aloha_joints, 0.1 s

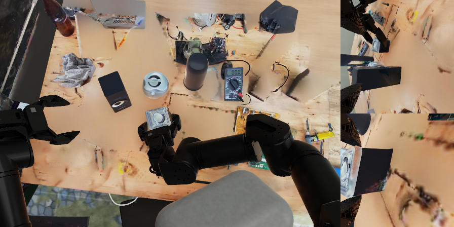R joints -49 -7 107 -74 85 6 72, 428 37 34, 66 -9 -75, -7 98 -17, 91. L joints -14 36 2 -83 170 -11 89, 444 289 192, 11 -70 -70, 98 21 -5, 92. Camera 164 49 1202, 23 -5 -97, -20 -98 0
[-0.237, 0.623, 0.036, -1.443, 2.973, -0.187, 1.558, 1.00, -0.863, -0.114, 1.864, -1.289, 1.481, 0.105, 1.251, 0.98]

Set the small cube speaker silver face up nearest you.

[-0.237, 0.623, 0.036, -1.444, 2.973, -0.187, 1.558, 1.00, -0.863, -0.114, 1.864, -1.289, 1.480, 0.103, 1.251, 1.00]
